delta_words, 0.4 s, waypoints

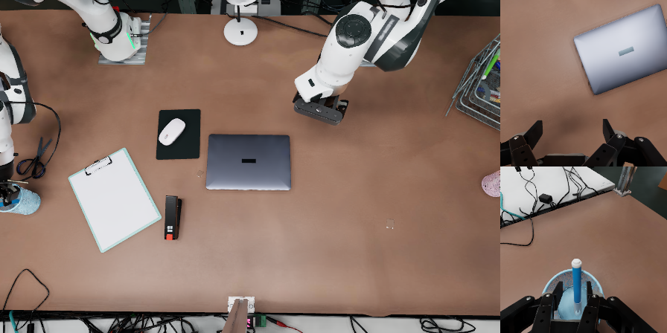R -786 930 199, -36 77 -53, -84 -2 55, 39. L 200 815 437, 0 100 0, -93 0 36, 88. Camera 1039, 0 95 31, 100 0 0

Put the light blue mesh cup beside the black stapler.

R right 3 up 26 away 6 tipright 1 open 1 L right 0 tipaway 0 open 1
